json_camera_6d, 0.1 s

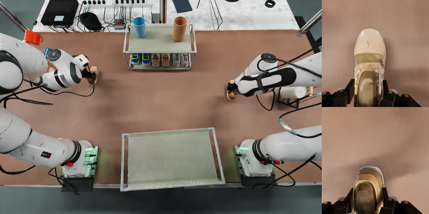R 496 -99 968, 3 36 93, -97 -20 10, 48. L -505 -212 1021, 1 9 100, 100 6 -2, 49. Camera 932, -1 -35 -94
{"right": {"position": [0.496, -0.099, 0.968], "rotation": [-0.222, 0.912, -0.344, -0.975, -0.199, 0.103], "gripper": 0.048}, "left": {"position": [-0.505, -0.212, 1.021], "rotation": [0.060, -0.994, 0.091, 0.998, 0.058, -0.019], "gripper": 0.049}}

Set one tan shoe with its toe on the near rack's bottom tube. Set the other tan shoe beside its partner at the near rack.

{"right": {"position": [0.492, -0.108, 0.938], "rotation": [-0.212, 0.916, -0.340, -0.977, -0.193, 0.088], "gripper": 0.009}, "left": {"position": [-0.498, -0.212, 0.986], "rotation": [0.046, -0.994, 0.095, 0.998, 0.042, -0.037], "gripper": 0.009}}
